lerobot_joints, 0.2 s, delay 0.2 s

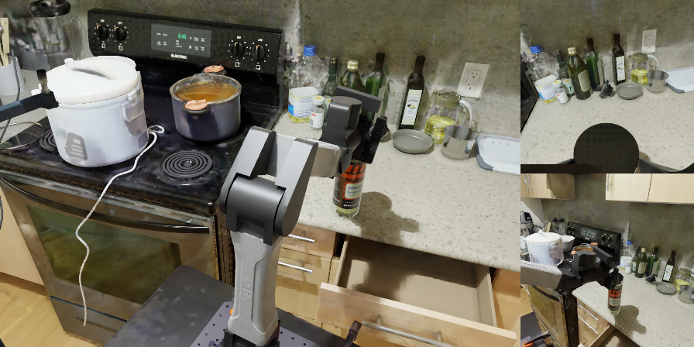R joints 1 97 66 18 -2 6, 521 17 683, 98 5 -21, 3 -99 -11, 72. Camera -316 -201 1189, 71 40 -58, 49 -87 0
{"j1.pos": 0.7, "j2.pos": 96.5, "j3.pos": 66.4, "j4.pos": 18.1, "j5.pos": -2.1, "j6.pos": 5.7, "grip.pos": 97}

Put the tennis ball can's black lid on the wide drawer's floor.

{"j1.pos": 0.6, "j2.pos": 94.5, "j3.pos": 67.0, "j4.pos": 17.6, "j5.pos": -2.2, "j6.pos": 5.8, "grip.pos": 92}
